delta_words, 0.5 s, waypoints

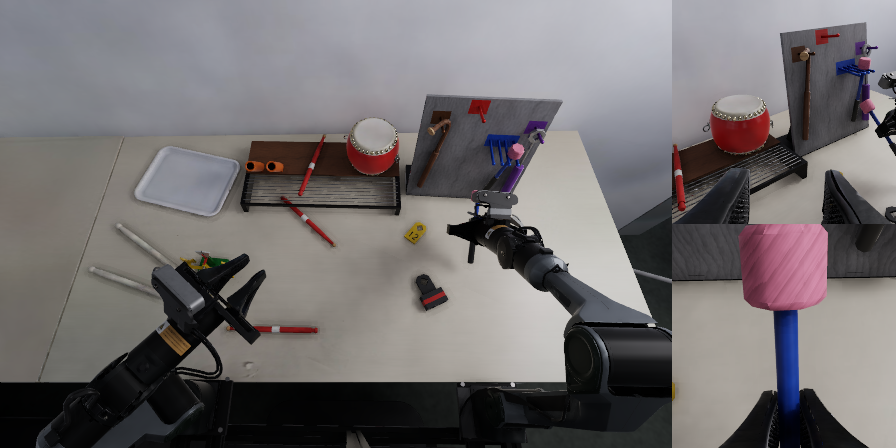R 313 751 379, 1 77 63, 100 2 -5, 8. L -145 523 188, 64 11 76, 76 2 -65, 31. Camera 850, -2 89 45, 100 2 0

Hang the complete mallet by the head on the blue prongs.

R right 30 up 62 away 44 tipaway 30 cw 2 tipright 3 close 8 L right 0 open 1
